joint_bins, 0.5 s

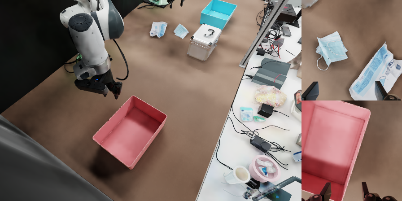R joints -14 5 -24 -116 6 123 35, 469 -865 266, 6 1 -100, -97 -25 -6, 52. L joints -15 6 -39 -121 5 126 -19, 339 86 232, 1 0 -100, -60 -80 0, 88. Camera 847 -1152 867, -29 49 -82, 86 52 1

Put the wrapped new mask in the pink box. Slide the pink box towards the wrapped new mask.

121 149 123 124 142 153 151 153 95 177 133 148 167 141 104 255
